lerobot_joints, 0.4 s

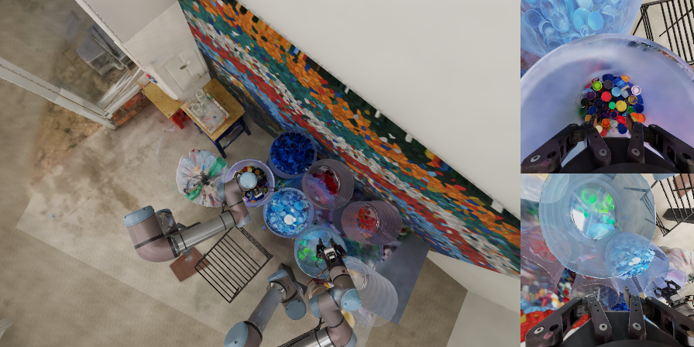R joints 58 -123 115 -98 -59 -49, 412 -323 405, 49 31 -81, -40 91 11, 52. L joints 50 -77 99 -111 -90 -98, 512 136 184, 0 0 -100, -85 52 0, 62. Camera 476 56 1569, 8 4 -100, 43 -90 0
{"right_j1.pos": 57.9, "right_j2.pos": -123.4, "right_j3.pos": 114.5, "right_j4.pos": -97.8, "right_j5.pos": -58.6, "right_j6.pos": -48.7, "right_grip.pos": 59, "left_j1.pos": 50.4, "left_j2.pos": -77.5, "left_j3.pos": 99.3, "left_j4.pos": -111.4, "left_j5.pos": -90.3, "left_j6.pos": -97.6, "left_grip.pos": 70}

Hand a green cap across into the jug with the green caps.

{"right_j1.pos": 61.5, "right_j2.pos": -121.8, "right_j3.pos": 115.4, "right_j4.pos": -99.8, "right_j5.pos": -55.7, "right_j6.pos": -50.3, "right_grip.pos": 58, "left_j1.pos": 49.4, "left_j2.pos": -77.5, "left_j3.pos": 103.9, "left_j4.pos": -116.4, "left_j5.pos": -90.4, "left_j6.pos": -113.0, "left_grip.pos": 70}
